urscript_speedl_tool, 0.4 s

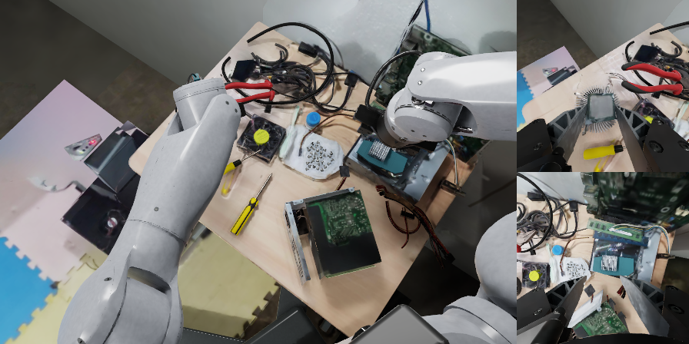R 228 755 339, 1 98 18, 91 7 -41, 51. L -102 820 407, -12 91 41, 95 -1 30, 41. Camera 900, 0 94 35, 100 0 0

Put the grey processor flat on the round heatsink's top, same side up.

speedl(in_tool([0.020, 0.030, 0.076, -0.17, -0.04, 0.18]), a=5) # right
rq_move(95) # right
speedl(in_tool([-0.001, 0.004, 0.002, -0.01, 0.00, -0.01]), a=5) # left
rq_move(255) # left
